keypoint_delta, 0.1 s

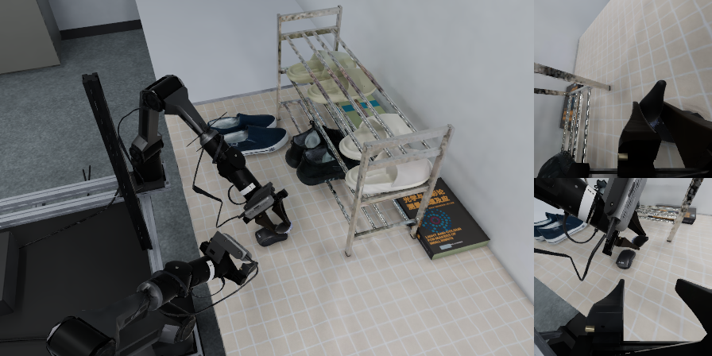R -65 931 626, 57 53 62, 72 3 -69, 81. L 38 952 736, 62 64 -46, -77 61 -17, 35. Camera 1037, 0 72 69, 100 0 0

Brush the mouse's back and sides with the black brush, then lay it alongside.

R496498494488494509502492511 L488494508539491545482531523
